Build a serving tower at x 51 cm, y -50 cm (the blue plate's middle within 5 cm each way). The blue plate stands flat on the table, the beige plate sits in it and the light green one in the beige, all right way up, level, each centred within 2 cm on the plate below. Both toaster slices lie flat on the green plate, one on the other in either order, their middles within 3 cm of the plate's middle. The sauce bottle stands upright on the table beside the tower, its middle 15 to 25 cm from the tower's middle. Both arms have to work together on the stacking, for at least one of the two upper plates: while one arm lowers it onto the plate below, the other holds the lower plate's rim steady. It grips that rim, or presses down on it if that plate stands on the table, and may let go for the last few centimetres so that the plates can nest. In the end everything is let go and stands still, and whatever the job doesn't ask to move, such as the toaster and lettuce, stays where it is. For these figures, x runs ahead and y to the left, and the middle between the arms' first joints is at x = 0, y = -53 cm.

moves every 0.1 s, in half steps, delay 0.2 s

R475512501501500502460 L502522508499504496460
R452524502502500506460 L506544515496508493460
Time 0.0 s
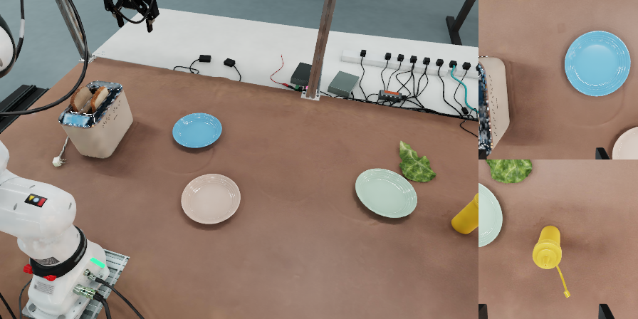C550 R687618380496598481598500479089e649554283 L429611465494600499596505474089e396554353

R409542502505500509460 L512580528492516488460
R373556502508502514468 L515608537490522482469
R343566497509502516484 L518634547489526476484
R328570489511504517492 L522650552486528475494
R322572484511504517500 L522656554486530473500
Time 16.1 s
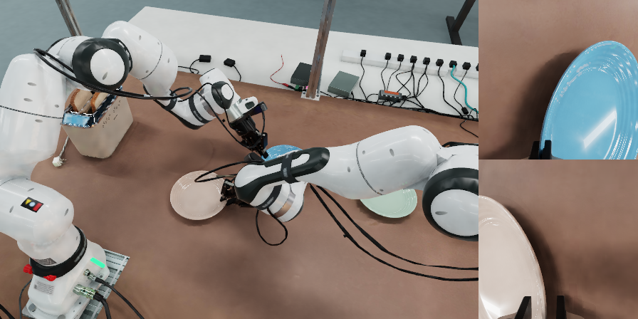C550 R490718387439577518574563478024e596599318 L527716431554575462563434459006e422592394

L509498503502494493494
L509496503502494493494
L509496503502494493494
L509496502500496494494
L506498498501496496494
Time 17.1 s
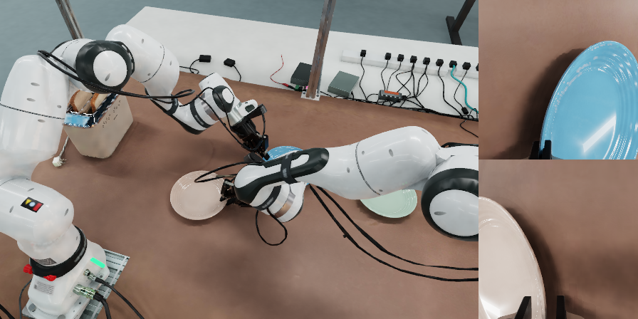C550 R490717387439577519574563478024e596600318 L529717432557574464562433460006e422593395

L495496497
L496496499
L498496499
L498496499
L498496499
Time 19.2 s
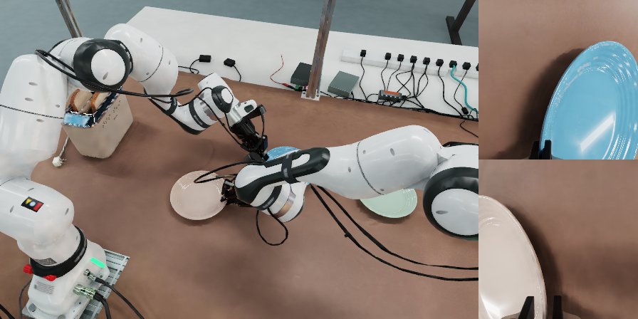C550 R490717387439577518574563479019e596599318 L528717431557574464562433460006e422593395

R496506501500500500481
R496506501500500500482
R496506501500500500494
R496506501500500500494
R496506501500500500494
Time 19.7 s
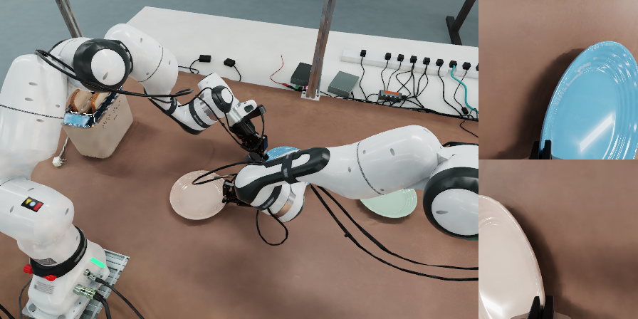C550 R490717387440577518575563479006e597600318 L528717431557574464562433460006e422593395

R496506501
R496506501
R496506501
R496506501
R496506501
R496506501
R496506501
R497506503
R497500503499500502494
R495496504500500506494
R495492504500500508494
R495486504501500510494
R497484503502498512494
R497480503503498512494
R499480502503500510494
R501482502502500506494
R501482502
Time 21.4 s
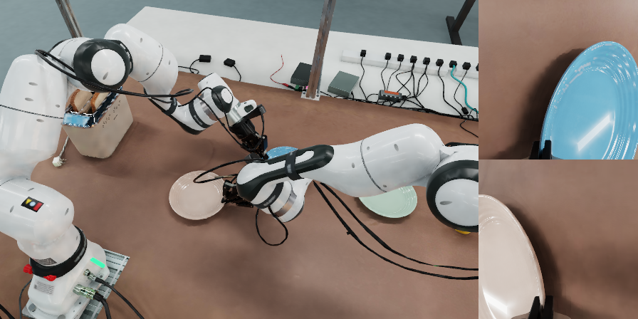C550 R489717387436575518572567480006e599601321 L528717431557574464562433460006e422593395

R502482501
R502482501
R502482501
R502482501
R502486501
R505488503
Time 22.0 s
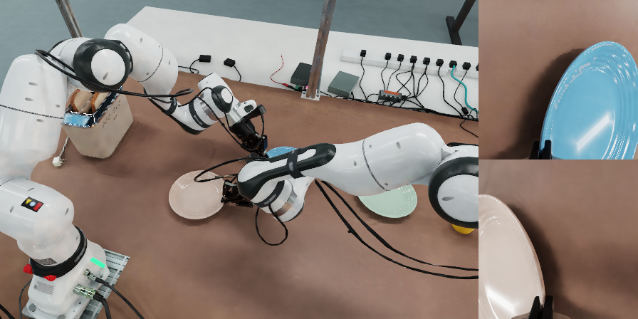C550 R489716387435574518571567480005e601602322 L528717431557574464562433460006e422593395

R506492500
R504494501
R503494497
R503496495
R503498495
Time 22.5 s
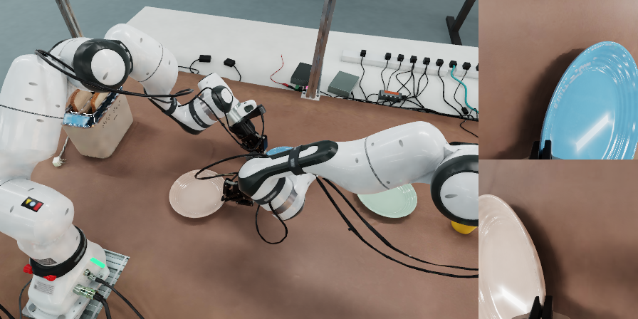C550 R489715387435573519570568480005e601601322 L528717431557574464563433461006e422593395

R503500495
R503500497
hold
hold
hold
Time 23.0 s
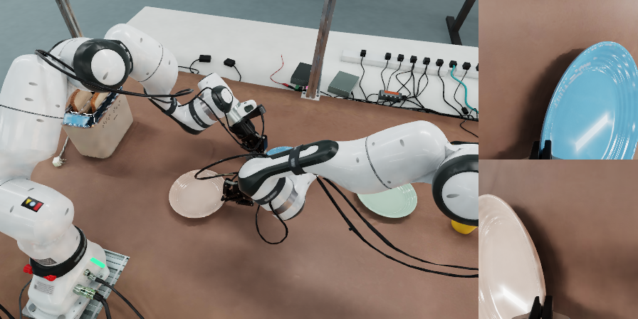C550 R489715387435573519571568480005e602601322 L528717431557574464563433461006e422593395

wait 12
R498504499501500502495
R498508499501500504495
R499510498502500508495
R498514501505500509495
R499516502505500509495
R498520507505502509495
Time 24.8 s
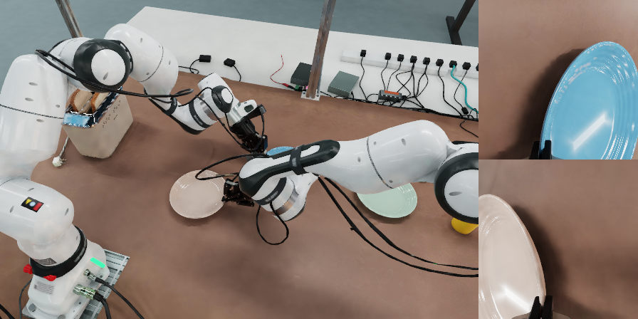C550 R490714386434573519570569481005e603602323 L528717431557574464563433460006e422593395

R497516509504502507495
R494512508502500506495
R492508509501500504514
R492504509503500503511
R492504509503500503511
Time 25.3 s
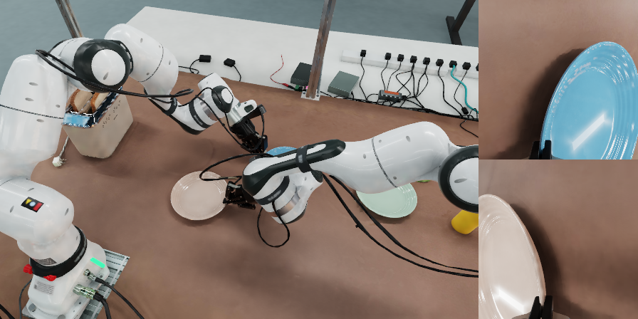C550 R490716386432571520568571481005e607605327 L528717431557574464563433461006e422593395

R492504509
R492506509
R495508510
R495508510
R495504510
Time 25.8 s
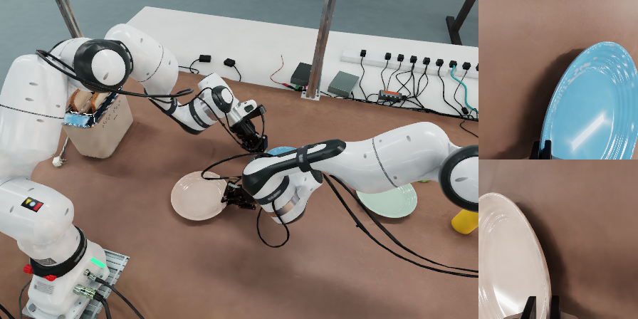C550 R490716386432570521568571481016e607606327 L528717431557574464563433461006e422593395

R495502506
R497498503
hold
R498498499
R496502499499498496500
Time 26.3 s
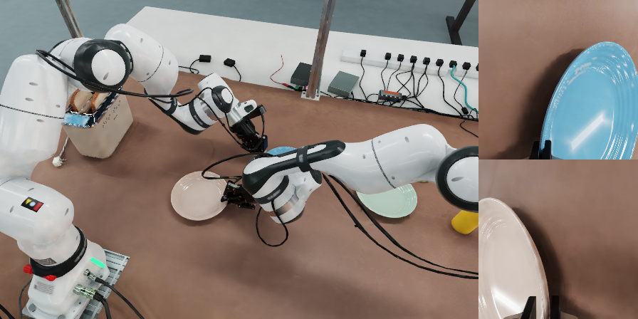C550 R489717387431569521567572481016e607608328 L528717431557574464562433461006e422593395

R496504499496498495500e471482479
R494504500496500493500
R493500498494500493500
R493494498494502493500
R499494496494502495500
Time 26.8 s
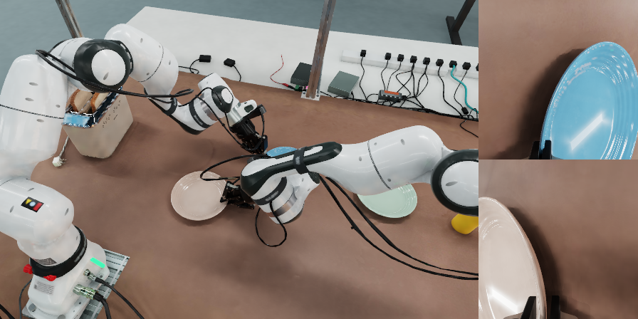C550 R488719388432571521568571482016e605608327 L528717431557574464562433461006e422593395

R503494497494502495500
R505494496493502498500
R507494496493502498500
R507494496493502498484
R505492496495502497484
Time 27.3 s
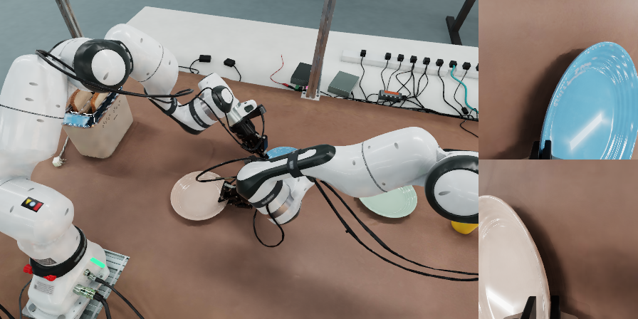C550 R487719388433572520570570482016e602607325 L528717431557574464562433461006e422593395

R505492496496502499484
R503494495498502499494
R505498494498502501494
R505502494500500500495
R505502494
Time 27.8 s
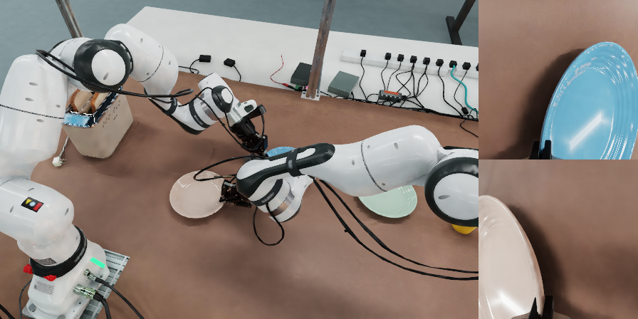C550 R487718388434573520570569480006e601605323 L528717431557574464562433461006e422593395

R505502494
R505502494
R505502494
R505502496
hold
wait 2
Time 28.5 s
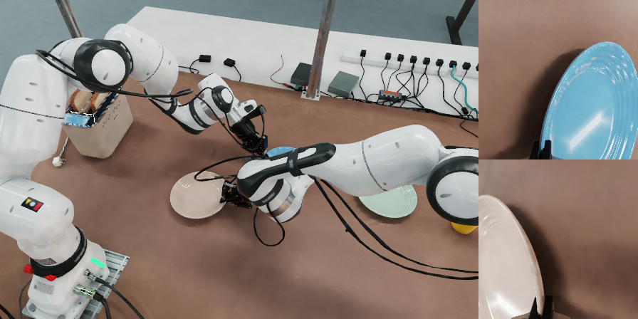C550 R488718387434573519570569479006e602605324 L528717431557574464562433461006e422593395

R501490502501500504495
R501478502502500506495
R515474500502500508495
R525474499502500508495
R542480494500500506495
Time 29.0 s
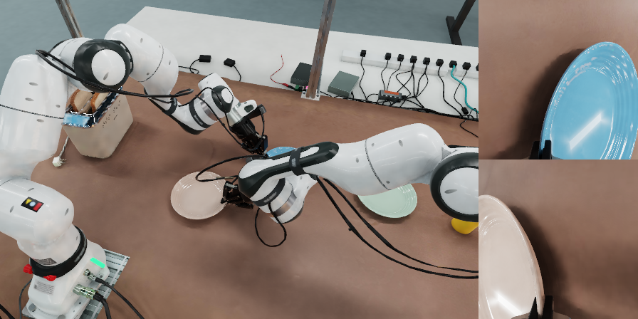C550 R489716386433572520569570481006e605604325 L528717431557574464562433461006e422593395

R553486488
R553492488
R547494488
R525496493
R508498498
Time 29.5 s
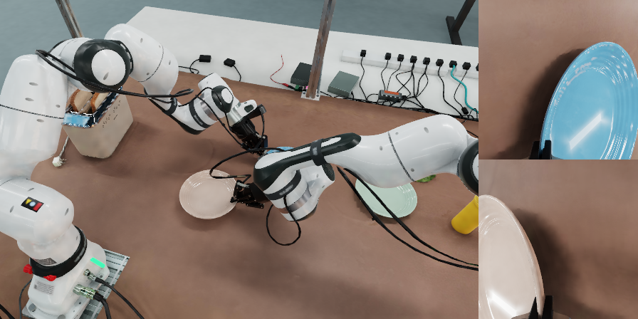C550 R499713384432570520568571481006e616602329 L528717431557574464562433461006e422593395

R494500502
R489500505
R488500508
R490500509
R490502509
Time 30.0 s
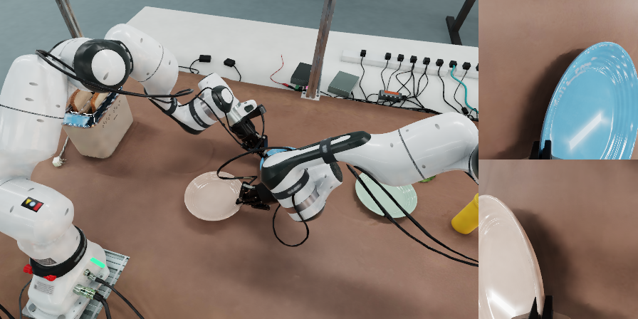C550 R501713382432570519568571481006e620602330 L528717431557574464562433461006e422593395

R493502511
R493500511
R493500511
R494500508
R495500504
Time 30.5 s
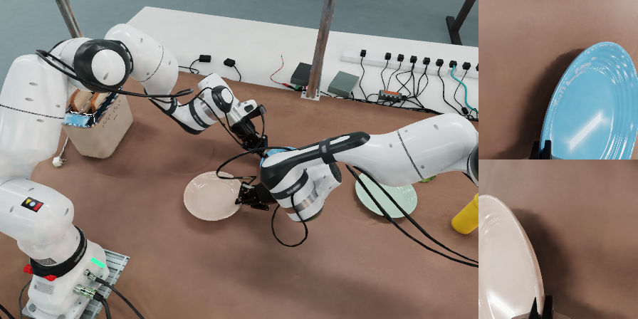C550 R500713383431570519567571480005e620603331 L528717431557574464562433461006e422593395

hold
hold
hold
hold
hold
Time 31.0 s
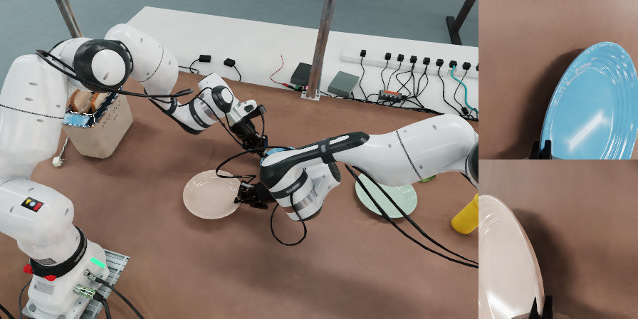C550 R500713384431570520567572481005e620603331 L528717431557574464562433461006e422593395

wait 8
R525492501502498499495
R546484501
R581472499502492499495
R610462492502486499495
R635450485501482498495
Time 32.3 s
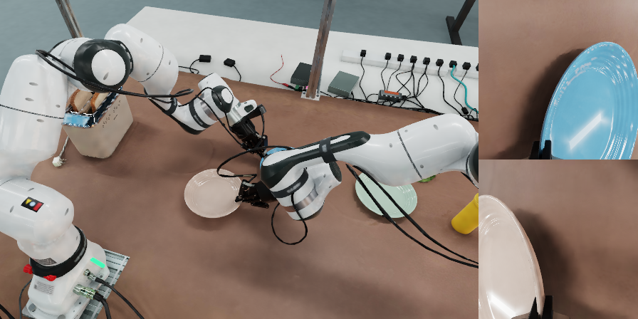C550 R503712386431570521567572481005e623602331 L528717431557574464562433461006e422593395

R647442475499478498495
R654440469499478498495
R654440463501478496495
R651446468501478496495
R649452475500478494495
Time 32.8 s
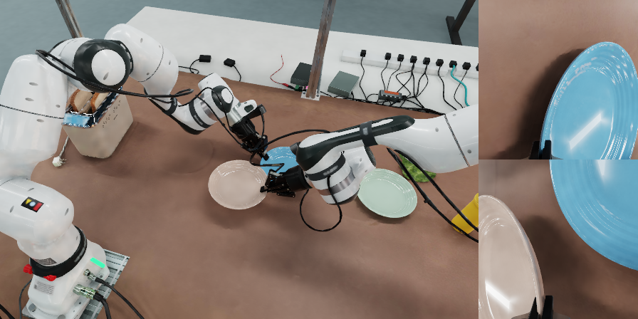C550 R526704390429568517567573488005e641592328 L528717431557574464562433461006e422593395

R644460493500482494495
R640464508500484494495
R634474529500488494495
R626480544498490494495
R613486556499492496495
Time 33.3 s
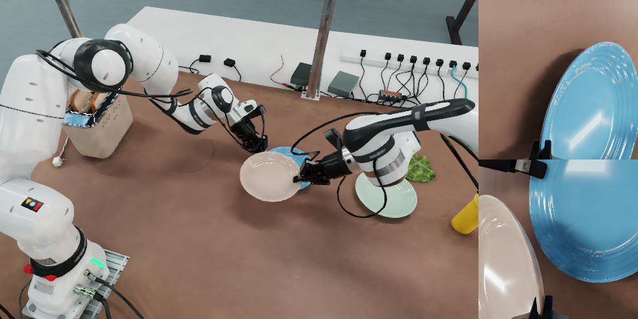C550 R552697395429569512569572495005e654581320 L528717431557574464562433461006e422593395

R600486568
R580486566
R566486560
R538498545
R519508536495500504495
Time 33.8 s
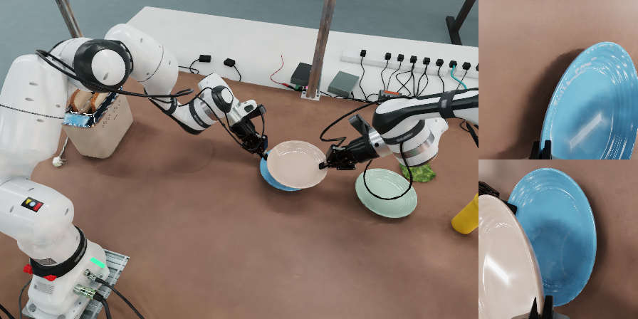C550 R572696408430571511571570498005e658579318 L528717431557574464562433461006e422593395

R493530527493500504495
R475546522493500504495
R466552518493500504495
R466552518495500504495
R474546518
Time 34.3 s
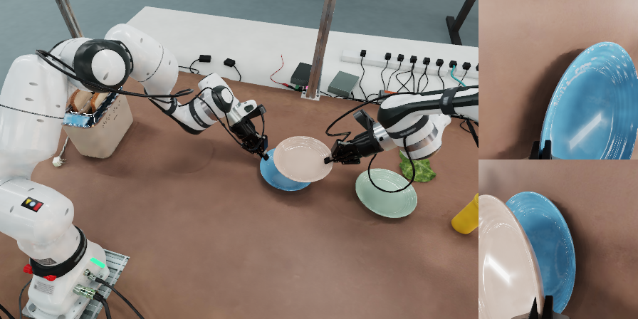C550 R574701413430571510571570498005e658583321 L528717431557574464562433461006e422593395

R480540518
R486534517
R488530514
R491520511
R492512509
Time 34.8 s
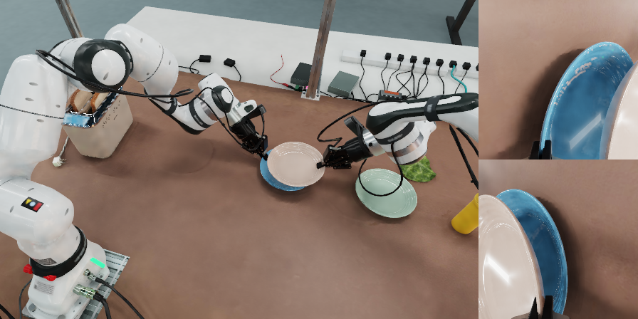C550 R570708415430571510571570498005e657590326 L528717431557574464562433461006e422593395

R496504507
R497502505
R497500503
hold
hold
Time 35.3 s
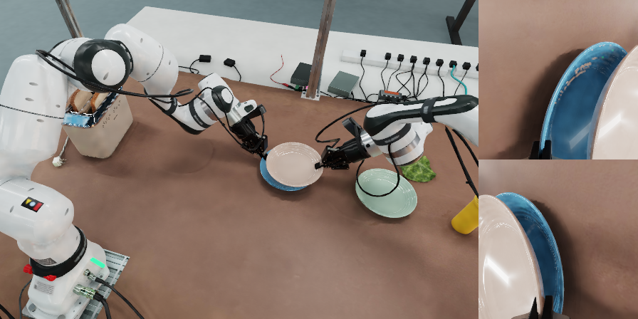C550 R570710416430570510571571498005e656592327 L528717431557574464562433461006e422593395

hold
hold
hold
hold
L500502500500500500514
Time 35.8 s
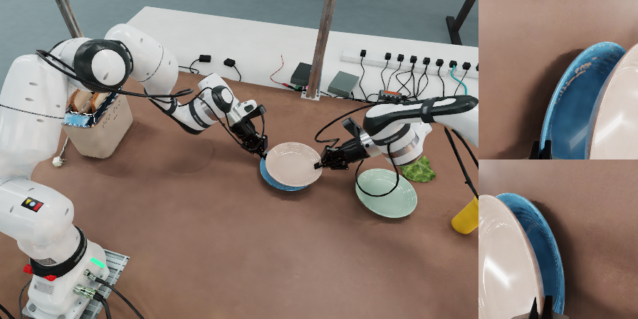C550 R569710416430570510571571497005e656592327 L528717431557574464562433461006e422593395

L500502500500500500511
L500502500500500500511
hold
hold
hold
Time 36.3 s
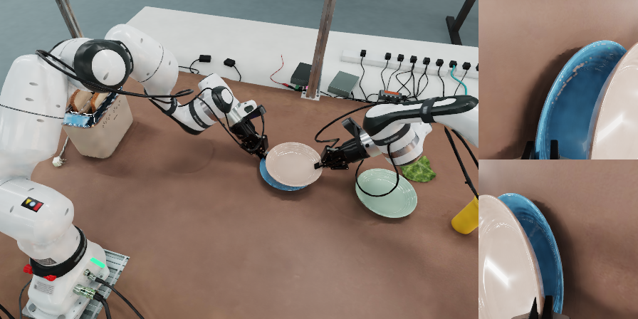C550 R569710416430570510571571497005e656592327 L528717431557574464563433460017e421593395

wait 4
L490484509
L480470516
R489500505498500494495 L464458525
R474502512497500488495 L452446529
R472508512497500488495 L436442531
R474512510499500490495 L426444530
R487508506500500494495 L431454521
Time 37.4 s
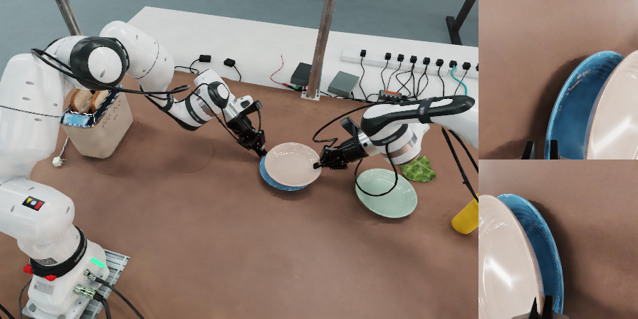C550 R567711417432573509573568496005e654592328 L524713437558574466563432461017e419591395

R499504504 L440464509
R508502506 L460474497500506500500
R510500505 L476482488500506500500
R507498502 L485486484500506500500
R504498501 L489486483500506500500
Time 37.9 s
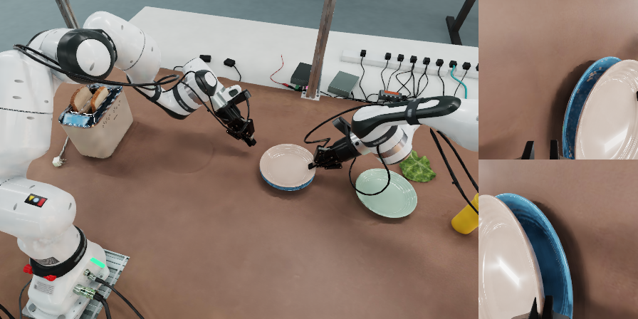C550 R565712418434575508574567496005e650593329 L515709443558574466563432462017e414587395

L489486484500506500500
L489486484500506500500
L490486488
L491490492
L493494496
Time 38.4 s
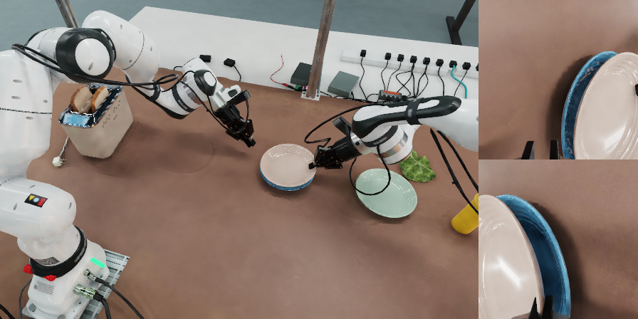C550 R565712418434575508575567496005e650593329 L515708441558573464562432461017e414587394

hold
hold
L502502501
L505502503
L505502503
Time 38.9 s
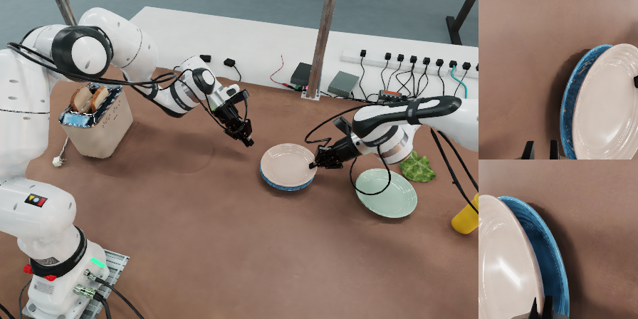C550 R565712418434575509575566496005e650593328 L513707440557574464562433460017e413585393

L505502503
L505502503
L505502503
L505502503
L505502503
L505502503
L505502503
L505502503
L505502503
L505502503
L505502503
L505500503
L505500503
L505500503
L505498503
L505498503
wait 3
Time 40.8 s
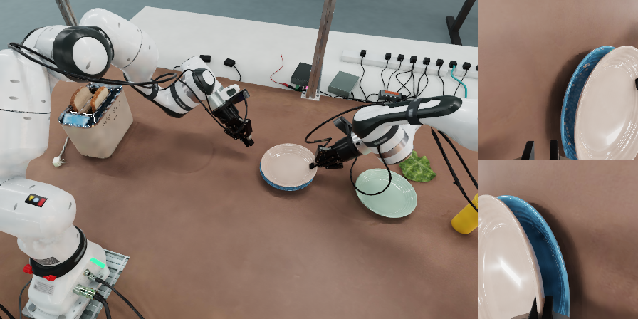C550 R566712418434575509575566496005e650592328 L514707441557574464562432460017e413585393

hold
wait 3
R502498501498500486514 L478490502501498504529
R506496500497500470506 L456478507504496505529
R510494499495502456510 L418460512506494513527
R510490499495502449500 L381440514507492517515
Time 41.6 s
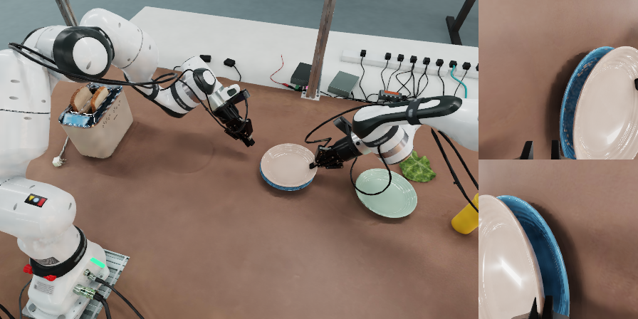C550 R567712418437577508577564495015e647591327 L514707441557574464562432460031e413584392

R512490498496500453500 L345422511509492524500
R516492499497500461500 L320412504510492528500
R517498501497500476500 L305408497512492532500
R515504502496500487500 L300410493511492536500
R513508502496498493500 L299414491511490536500
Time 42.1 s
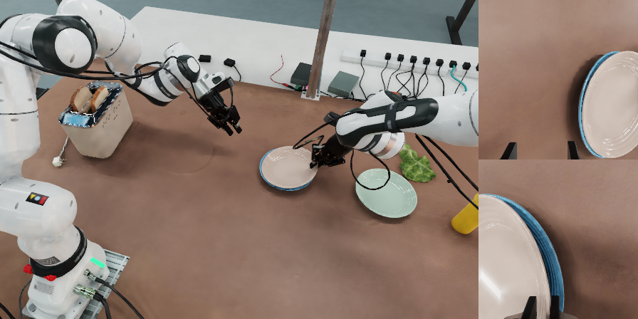C550 R568710417459591509591542493015e634584324 L494696449554579471569439461046e407574385

R511508503496498495500 L303418490511490536500
R517490501 L305422491510490535500
R525474501 L307424491510490535500
R539454499 L308424492510490535500
R550442493 L310422494510490535500
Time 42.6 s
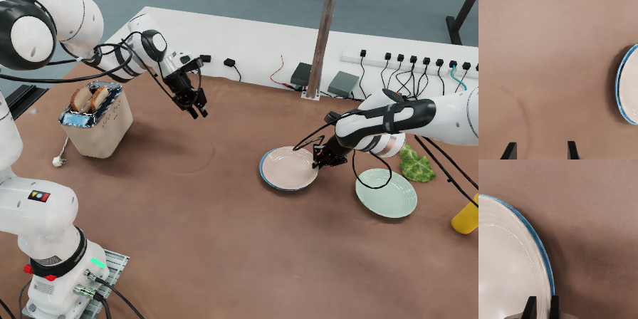C550 R570710417461592508592540493015e633582322 L463680453542589479580454461046e399561370

R568448484498498499525 L312422493510490535500
R584462473498496499525 L314422493510488535500
R611476459498492501524 L315422495510488535500
R629484449497490503511 L315424495510488535500
R649484441496490507500 L317424494510488533500
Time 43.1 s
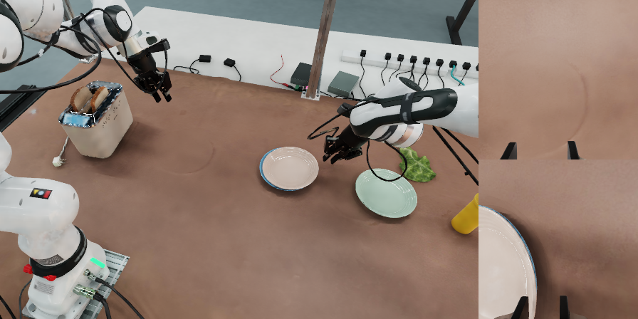C550 R583702417463593508592538493040e638576317 L433665457528595488588470464046e393555357

R659480438497492509500 L319422495510488533500
R665476436498492509500 L322422497510488533500
R662474435498492509500 L325420500510488533500
R658474436498490509500 L340430504509488529500
R655474439498490509500 L355440503508490527500
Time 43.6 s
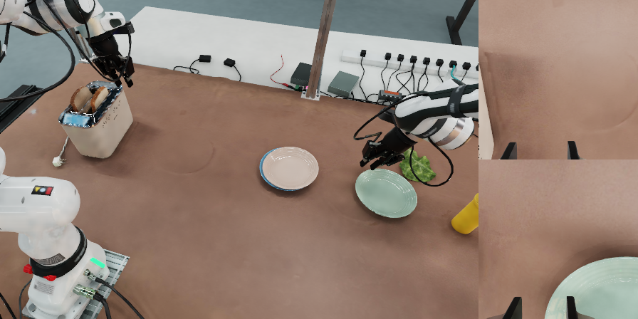C550 R616701407461592504592539495040e649570310 L403652460513599496594486467046e390552348

R649476445500492508500 L371468503504492522500
R642478452501492510500 L382492504501494518500
R615484459501494510500 L404510501500498515500
R591490469503494510500 L420520503500500513500
R553508480502494508500 L443518504499502511500
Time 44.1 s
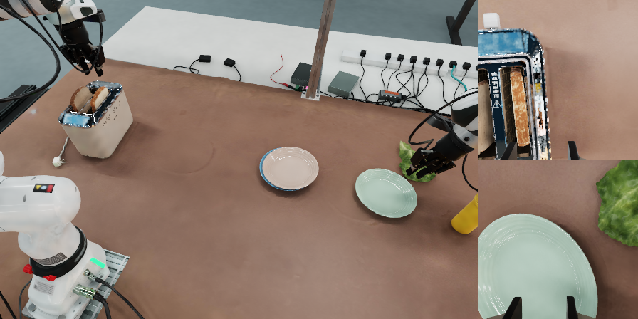C550 R648698396459591500591541498040e658566303 L382645463505600500596495473046e388552346

R522522489504494507500 L457514504499502511500
R493534498504496505500 L465508502501502510500
R478544504504496505500 L469502501501502510500
R481538512504498505500 L469500501501502510500
R482528518506498505500 L469500501501502510500
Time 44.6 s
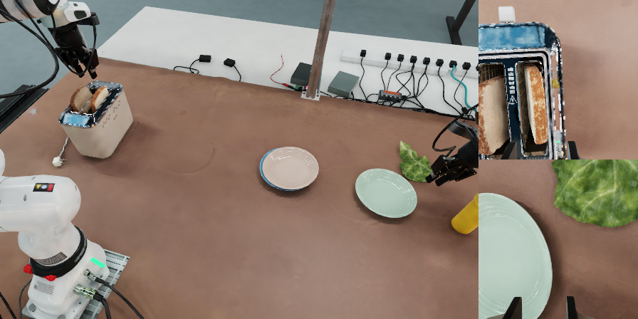C550 R656701391458591498591542499040e661566302 L379648463505600500596495473046e387552347

R487516520506498505500 L475500499500502508500
R490508522507498504500 L483500499
R492504521507498504500 L491500498
R492504521507498504500
R493504519506498505500
